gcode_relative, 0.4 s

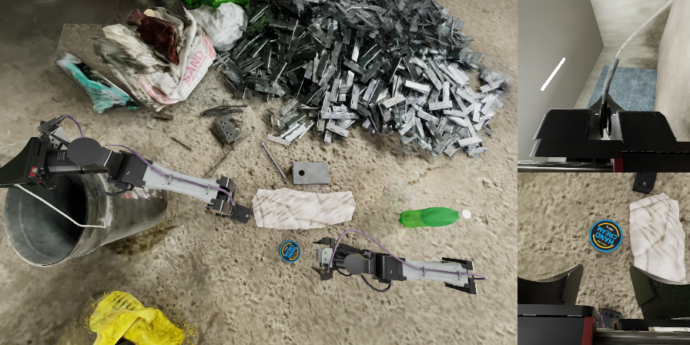R -57 -83 150, -20 79 -58, 97 24 0, 87. L -141 687 620, -46 81 36, -35 21 -91, 4. Camera -59 170 1058, 25 7 -97, 34 -94 2

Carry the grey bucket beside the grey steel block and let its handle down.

T1 G91 G1 X0.0 Y0.0 Z0.0 A0.0 B0.0 C0.0 S87.0
T2 G91 G1 X52.4 Y12.0 Z4.7 A0.5 B0.0 C-11.3 S0.0
